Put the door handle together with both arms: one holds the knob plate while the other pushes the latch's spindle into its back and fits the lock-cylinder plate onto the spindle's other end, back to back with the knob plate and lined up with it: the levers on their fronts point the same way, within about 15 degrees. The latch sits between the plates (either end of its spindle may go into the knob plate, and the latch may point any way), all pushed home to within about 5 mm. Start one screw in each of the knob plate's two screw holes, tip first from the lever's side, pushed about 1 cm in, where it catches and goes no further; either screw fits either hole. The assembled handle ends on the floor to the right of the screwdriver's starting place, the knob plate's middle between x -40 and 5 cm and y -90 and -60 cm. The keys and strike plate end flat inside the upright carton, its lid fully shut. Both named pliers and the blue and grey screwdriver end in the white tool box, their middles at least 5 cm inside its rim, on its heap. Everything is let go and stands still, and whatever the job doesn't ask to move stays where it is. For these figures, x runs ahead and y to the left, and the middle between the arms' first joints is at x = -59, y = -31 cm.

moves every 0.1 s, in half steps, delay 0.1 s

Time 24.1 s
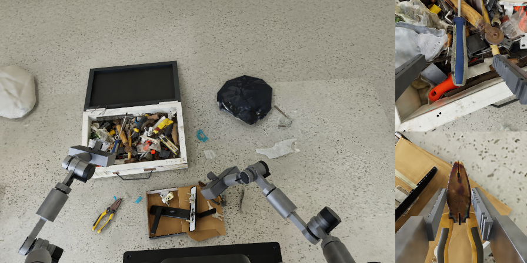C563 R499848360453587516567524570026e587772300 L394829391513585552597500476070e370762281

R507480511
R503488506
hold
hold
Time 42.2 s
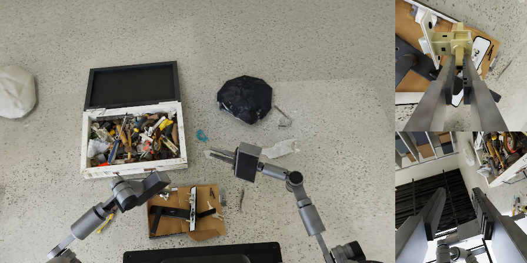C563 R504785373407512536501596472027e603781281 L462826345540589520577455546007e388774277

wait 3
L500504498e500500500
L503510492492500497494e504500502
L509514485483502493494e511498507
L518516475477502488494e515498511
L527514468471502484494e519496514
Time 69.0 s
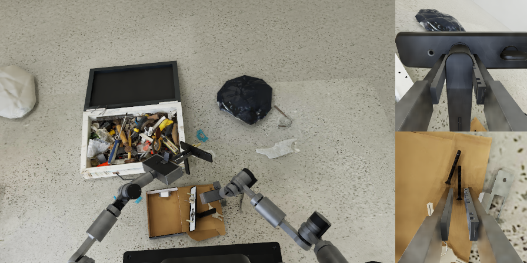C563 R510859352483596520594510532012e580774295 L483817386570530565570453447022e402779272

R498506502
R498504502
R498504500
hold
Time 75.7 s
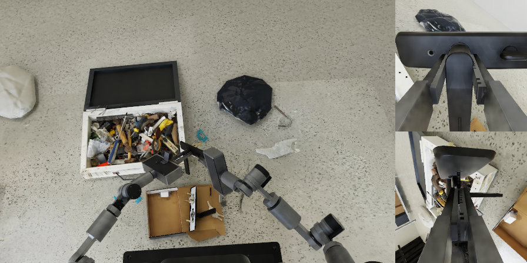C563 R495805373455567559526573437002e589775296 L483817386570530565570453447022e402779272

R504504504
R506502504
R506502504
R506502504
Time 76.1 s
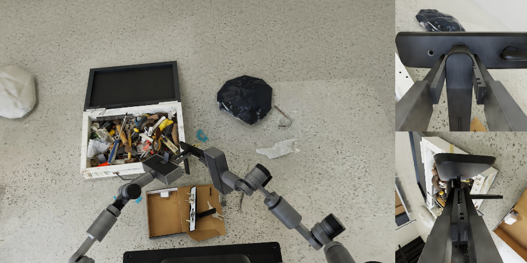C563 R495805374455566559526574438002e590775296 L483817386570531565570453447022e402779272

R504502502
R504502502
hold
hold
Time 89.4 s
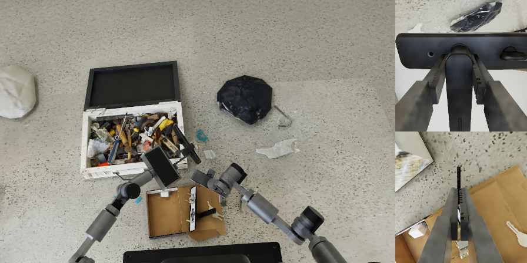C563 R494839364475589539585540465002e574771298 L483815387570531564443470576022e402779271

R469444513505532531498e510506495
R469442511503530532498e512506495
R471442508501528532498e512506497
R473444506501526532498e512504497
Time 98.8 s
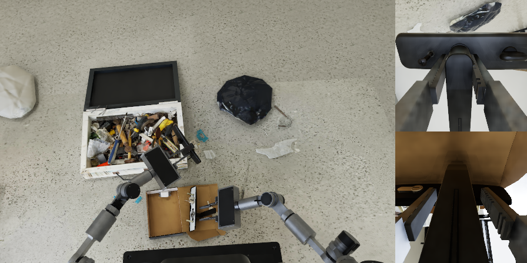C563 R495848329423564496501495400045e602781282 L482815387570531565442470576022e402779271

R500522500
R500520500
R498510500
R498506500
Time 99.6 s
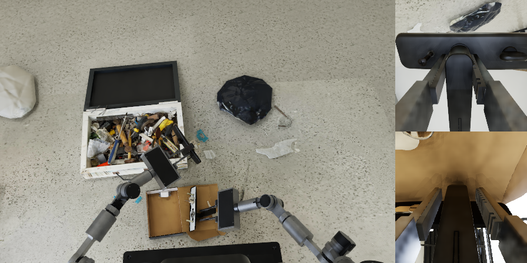C563 R496854328423564496501494400028e600782282 L482815387570531565442470576022e402779271

R500500500500500500478
R500500500500500500479
R500500500500500500479
R504492500
R508484503
R510482503
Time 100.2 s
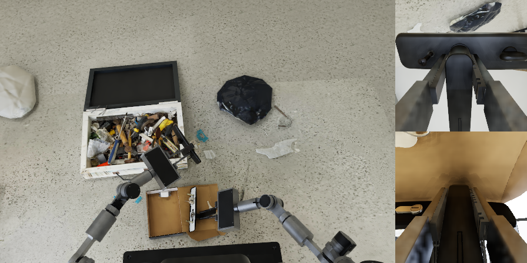C563 R496853328424564495501494400022e600782282 L482815387570531565442470576022e402779271

R510482503
R512482503
R512480505
R510480505
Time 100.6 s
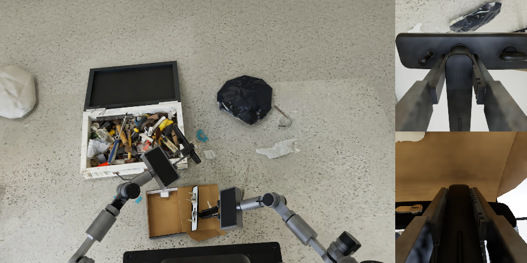C563 R498849328424564495501494400022e604781282 L482815387570531565442470576022e402779271

R510482505
R506490502
hold
hold
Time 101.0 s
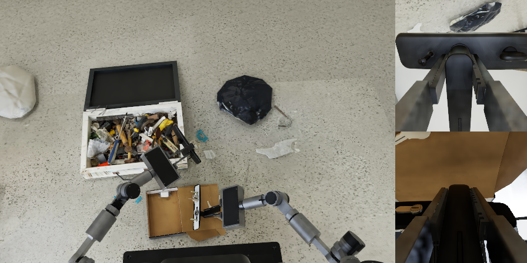C563 R500847329424565495501494400022e606781282 L482815387570531565442470576022e401779271

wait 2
L493504483e495506486
L479512442502506502490e476518450
L463518393506514502490e453524412
L458514356510520503490e439522385
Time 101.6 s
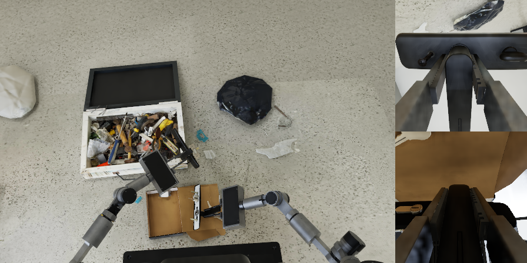C563 R500847329424565495501494400022e606781282 L480815378572530563446468578022e398781264

L463498344512522503490e438512380
L471488361512520503490e446500397
L486488408508514503490e467496435
L495498463500506500490e488498475
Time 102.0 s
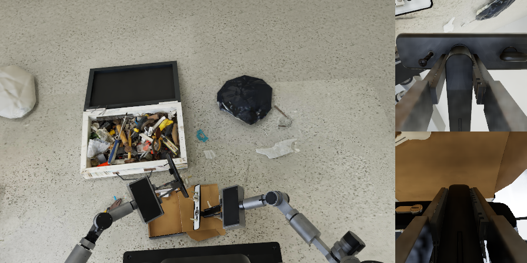C563 R500847329424565495501494400022e606781282 L473814349580526554459459581022e387783242

L499500494
hold
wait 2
R501494512506498499490e496498506
R500478546518488496490e484492523
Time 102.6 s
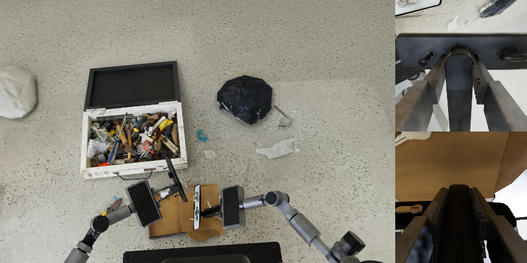C563 R500847329424565496501495400022e606780283 L473813347581526552460459582022e385783240

R501460582533478491490e468484544
R505442607543472486490e459476557
R510432617548470482490e453470562
R517430614544470482490e453464562
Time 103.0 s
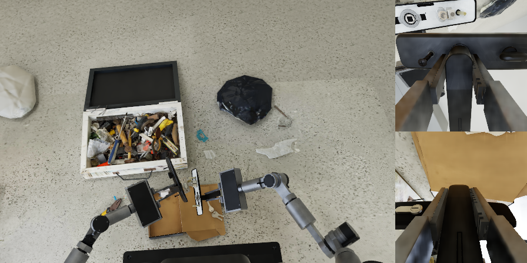C563 R501837348430572501520520404022e599777292 L473813347581526552460459582022e385783240

R518434596536474481490e457464557
R516444572525480484490e466468543
R510464543515488491490e478480526
R503486516506496497490e491492509
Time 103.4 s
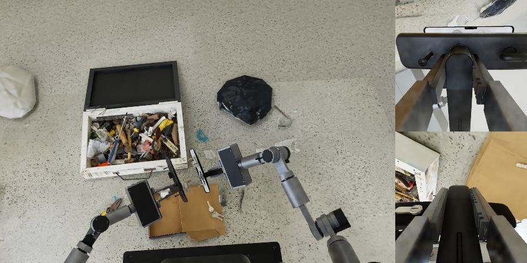C563 R505824367439579508540539417022e591770302 L473813347581526552460459582022e385783240

hold
hold
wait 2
R481494486e490502497
R447482463500502496490e475506490
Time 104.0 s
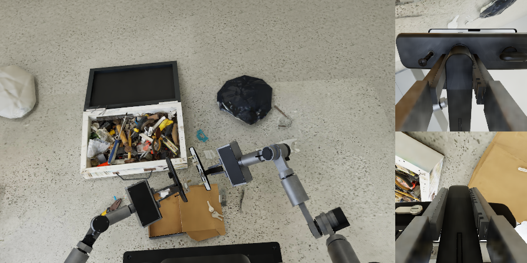C563 R504823367439579508541540418022e590770303 L473813347581526552460460582022e385783240

R439480459e471506490
R470490479e484504495
R494498496
hold
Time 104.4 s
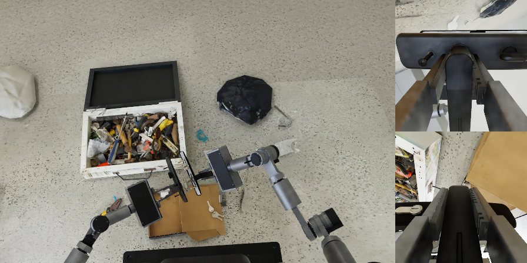C563 R496820361441580509541539418022e586770302 L473813347581526552460460582022e385783240

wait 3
R498500502
R496500500
R492498495
R491496493
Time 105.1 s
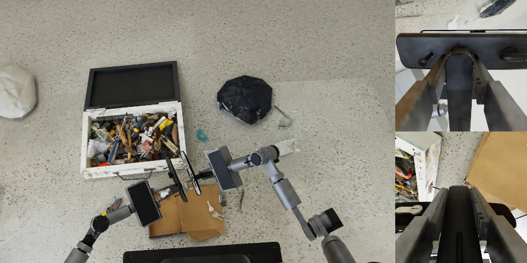C563 R496820362441580509541539418022e586770302 L473813347581526552460460582022e385783240

R489496493
R492498495
R492498495
R491498493
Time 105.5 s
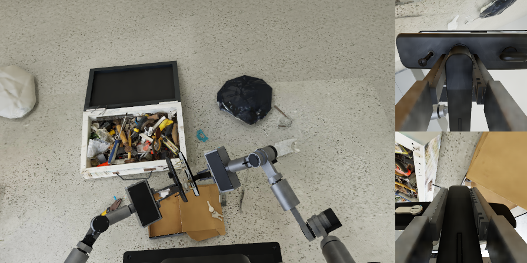C563 R494819360441580509541539418022e585770301 L473813347581526552460460582022e385783240

R491498493
R492500495
R492498495
R494498496
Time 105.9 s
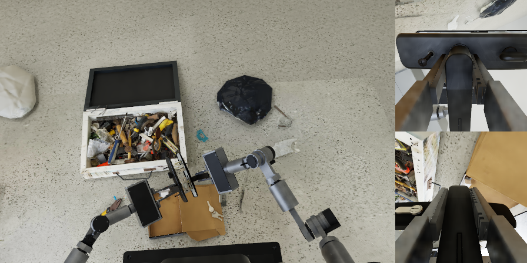C563 R492819359441580509541539418022e584770301 L473813347581526552460460582022e385783240

R494500498
R494500498
R494498496
R494498496
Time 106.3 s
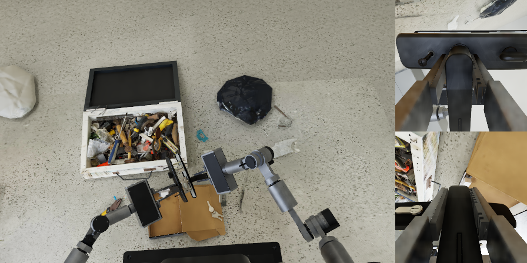C563 R491819359441580509541539418022e583771301 L473813347581526552460460582022e385783240

hold
R496498498
R494498498
R494498496
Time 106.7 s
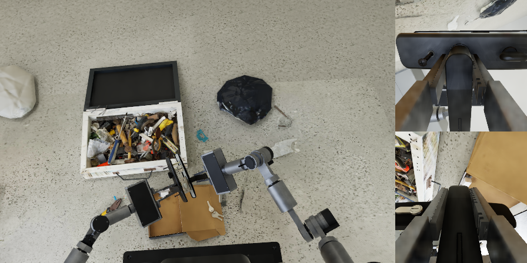C563 R491819358441580509541539418022e583771301 L473813347581526552460460582022e385783240

R492498495
R492498495
R492498495
R494498496
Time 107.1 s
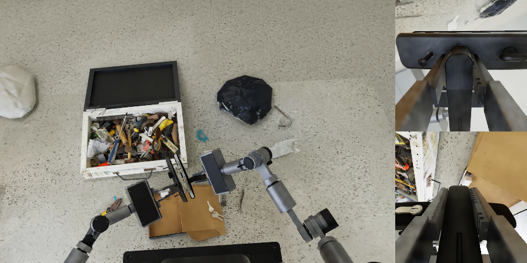C563 R490818358441580509541539418022e582771301 L473813347581526552460460582022e385783240

R496498496
hold
hold
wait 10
L500500500500500500514
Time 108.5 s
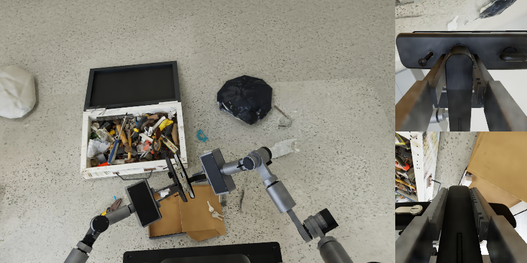C563 R489818358442581510541540418022e582771300 L473813347581526552460459582022e385783240

L500500500500500500509
R496498498 L500500500502500500505
hold
hold
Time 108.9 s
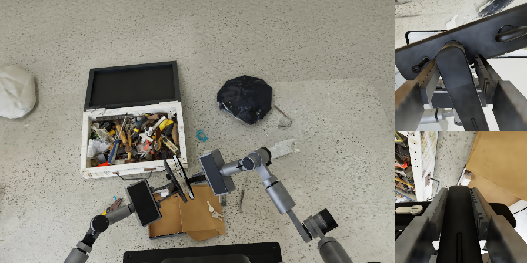C563 R489818357441580509541539418022e582771300 L472813347581526553460459582031e385783240

hold
L495496494
L489490487
L485488485
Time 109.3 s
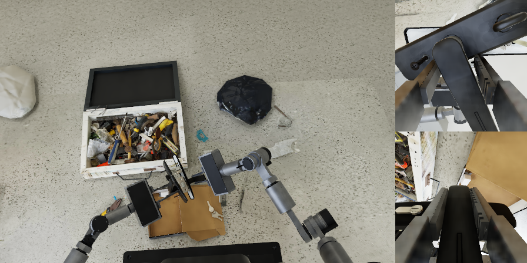C563 R489818357441580509541539418022e582771300 L472811347581525553459458581031e385783239

L485488487
L485490487
L485490485
L487488485500500500529
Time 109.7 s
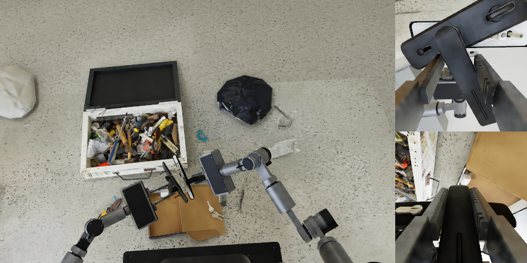C563 R489818357441580509542539418022e582771300 L469808344581525553459458581031e382782236

L487488487500500500529
L487488487500500502519
L487488487500500502506
L493494491
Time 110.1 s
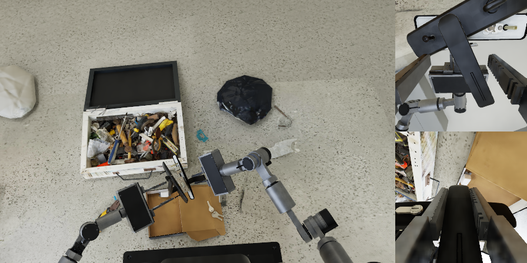C563 R489818357441580509541539418022e582771300 L466805341581525553460459582060e379781233

L496500498
hold
hold
hold
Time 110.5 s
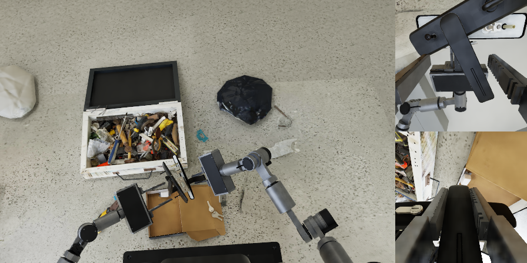C563 R489818357441580509541539418022e582771300 L466805340581526553460458581060e379781232

hold
R506502502502500500490e504502498
R520510506504496496490e508502499
R540520507505490490490e514500501
R557526511507488487490e522500504
R575532514509484485490e530502504
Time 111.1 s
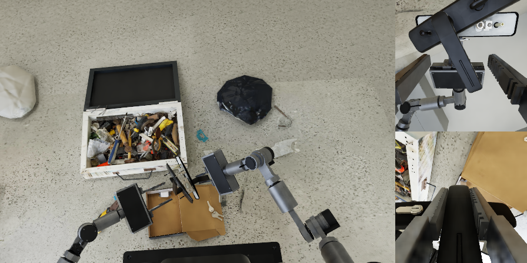C563 R495821358444583509547540422022e584771300 L466805340581526553460458581060e379781232

R593536516510480481490e536500505
R607538515510476479490e540498505
R621538514508472477490e544498506
R632536509506472474490e546496504
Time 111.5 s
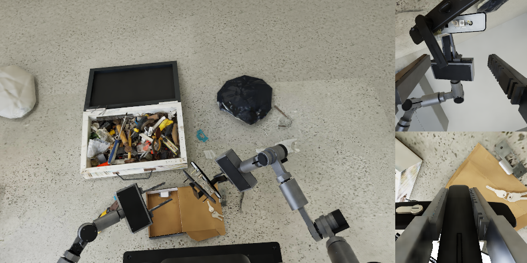C563 R515829361456589506566537435022e592771301 L466805340581526553460458581060e379781232

R640534506506470476490e552496502
R646530500504468476490e554494500
R649524494500466476490e552492502
R649518490498466478490e552490502
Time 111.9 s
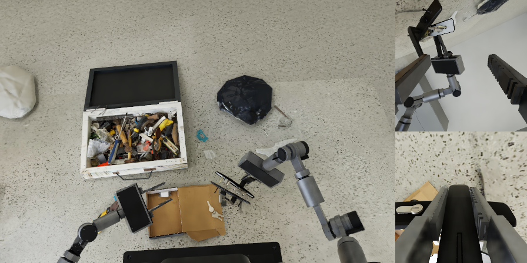C563 R546835362472596501586526455022e603770302 L466805340581526553460458581060e379781232

R646512484496466480490e552490498
R642506478494466481490e550488498
R635500473491470483490e548488496
R629494473489472485490e547488496
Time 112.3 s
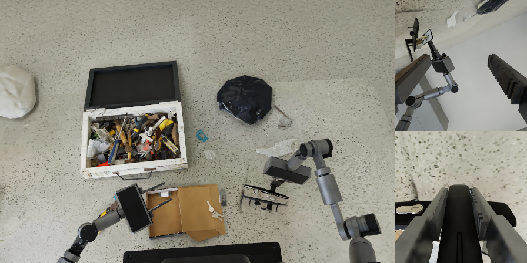C563 R577837358487599492597511479022e614768301 L466805340581526553460458581060e379781232

R617490470489472489490e543488496
R605488471489476491490e541488491
R589488471489480493490e535490493
R575488472490482495490e529492492
